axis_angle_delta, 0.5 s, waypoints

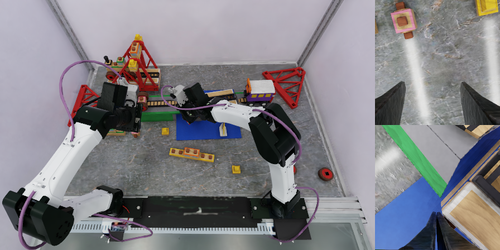R 376 52 56, 41 57 -71, 78 -62 -4, 0. L 269 233 182, 57 -10 -82, -18 -98 -1, 47. Camera -110 4 850, 49 3 -87, 1 -100 -3

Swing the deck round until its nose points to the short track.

right position: 1.3 -0.5 0.6; rotation: -0.40 -0.71 -0.58 2.5
left position: 0.0 0.0 0.0; rotation: -0.23 -0.97 0.01 0.1; gripper: 4.8
